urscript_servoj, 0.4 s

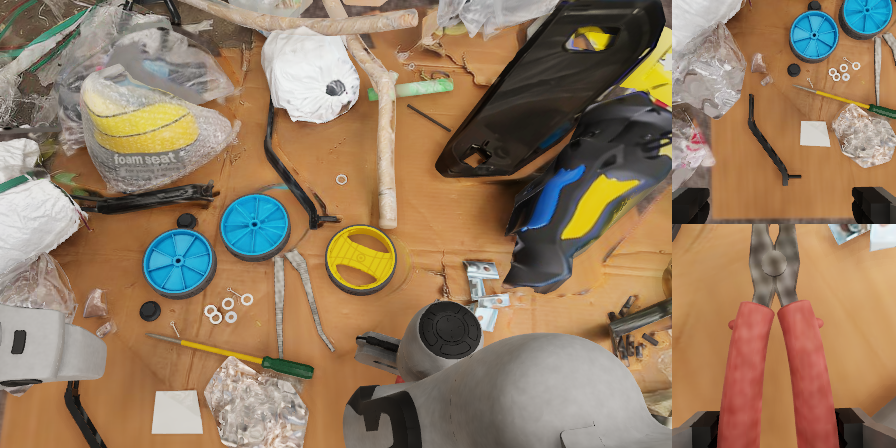R joints 6 12 -1 -164 1 175 70, 343 -225 61, -1 0 -100, -37 -93 1, 60. L joints -1 -38 0 -158 1 120 44, 333 244 325, 0 1 -100, -1 -100 -1, 78. Camera 200 -88 973, 41 -3 -91, -7 -100 0
servoj([0.1048, 0.2062, -0.0260, -2.8555, 0.0227, 3.0514, 1.2239]) # right
rq_move(60) # right
servoj([-0.0183, -0.6581, -0.0001, -2.7575, 0.0107, 2.0975, 0.7694]) # left
rq_move(0) # left

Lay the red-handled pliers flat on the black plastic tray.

servoj([0.0622, 0.1236, -0.0632, -2.7102, 0.0134, 2.8278, 1.1852]) # right
rq_move(193) # right
